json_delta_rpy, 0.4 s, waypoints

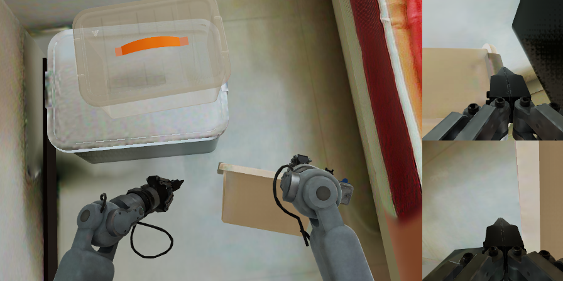R 389 -229 201, 39 -4 -92, -85 35 -38, 0. L 392 51 153, 39 -56 -73, 91 15 38, 0. Camera 147 0 1337, 28 -3 -96, -11 -99 0

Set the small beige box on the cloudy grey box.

{"right": {"position": {"x": -29.1, "y": -56.1, "z": -3.0}, "rotation": {"roll": 3.6, "pitch": -3.6, "yaw": -6.0}}, "left": {"position": {"x": 4.6, "y": -10.1, "z": -5.9}, "rotation": {"roll": -0.3, "pitch": 1.1, "yaw": -1.9}}}
